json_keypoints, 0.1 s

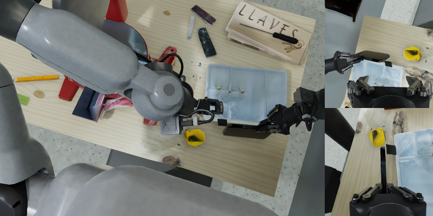R 321 -271 97, -30 37 -88, 95 18 -25, 11. L 289 -84 244, 13 -45 -89, -27 84 -47, 88. Camera 122 -10 1020, 19 6 -98, 29 -96 0
{"right": {"points": [357.0, -315.1, 202.4, 306.2, -273.9, 100.6, 336.1, -268.2, 92.9]}, "left": {"points": [273.0, -30.2, 350.2, 274.3, -38.0, 218.8, 303.8, -129.3, 269.2]}}

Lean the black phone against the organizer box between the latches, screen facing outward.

{"right": {"points": [361.3, -314.6, 199.4, 316.3, -272.1, 96.1, 335.4, -268.5, 91.2]}, "left": {"points": [273.1, -30.6, 350.5, 274.2, -37.8, 218.8, 304.0, -130.0, 269.6]}}
